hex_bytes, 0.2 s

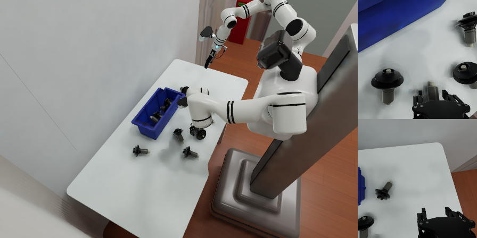R 184 809 1073, -18 97 19, 56 -6 82, 52. L 99 945 655, 5 99 11, 85 -10 52, 52. Camera 971, 0 79 62, 100 0 0

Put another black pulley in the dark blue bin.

8008008008008008002967FD8028078007F981ED9D
